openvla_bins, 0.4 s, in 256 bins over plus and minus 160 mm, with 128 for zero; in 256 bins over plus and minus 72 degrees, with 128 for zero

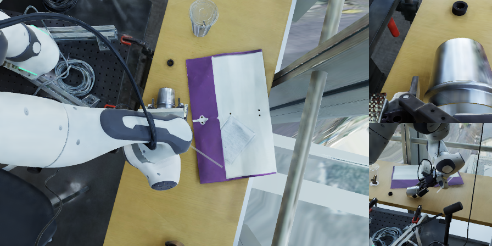R -66 -86 841, -4 -74 67, 100 -3 3, 89. Camera 867, 0 -4 -100

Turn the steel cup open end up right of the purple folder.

128 128 128 127 128 128 255
